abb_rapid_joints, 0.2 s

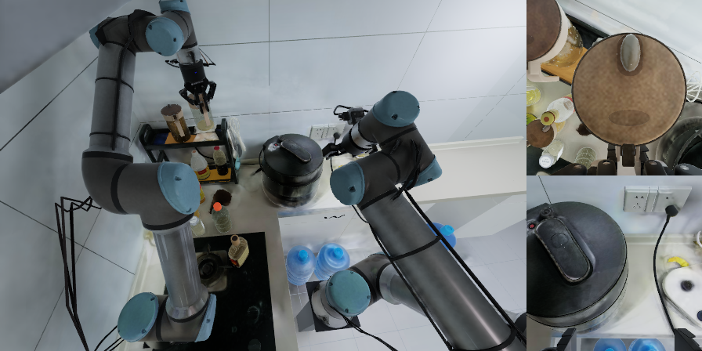R joints -71 -54 -113 -77 82 -163, 377 -357 397, 45 0 -89, 0 -100 0, 87. L joints -95 -119 -29 -124 88 -210, 616 111 471, -4 -3 -100, 43 -90 1, 19. Camera -108 -59 911, 64 -4 -77, -9 -100 -3
T_ROB_R: MoveAbsJ [-71.0,-54.4,-113.1,-76.8,81.5,-163.1], vmax, fine, tool0;
T_ROB_R: g_MoveTo 87.3;
T_ROB_L: MoveAbsJ [-95.0,-119.3,-29.1,-123.9,88.3,-210.2], vmax, fine, tool0;
T_ROB_L: g_MoveTo 18.9;

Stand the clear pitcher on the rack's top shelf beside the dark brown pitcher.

T_ROB_L: MoveAbsJ [-95.0,-121.8,-25.6,-124.9,88.4,-209.2], vmax, fine, tool0;
T_ROB_L: g_MoveTo 0.2;
